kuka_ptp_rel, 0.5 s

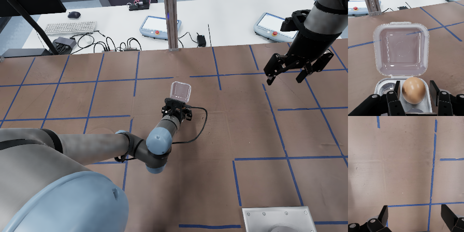R joints 80 -85 91 -89 -95 -9, 512 -352 291, -14 -5 -99, -1 -100 6, 87. L joints -116 -130 -120 32 95 -4, 564 -22 58, 74 -26 -62, -33 -94 0, 52. Camera 222 -14 694, 42 4 -91, -2 -100 -5

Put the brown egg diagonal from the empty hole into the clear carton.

R: GRIP(87.5)
L: PTP_REL {A1 1.71, A2 9.63, A3 -0.08, A4 -17.80, A5 -1.56, A6 2.11}
L: GRIP(52.1)
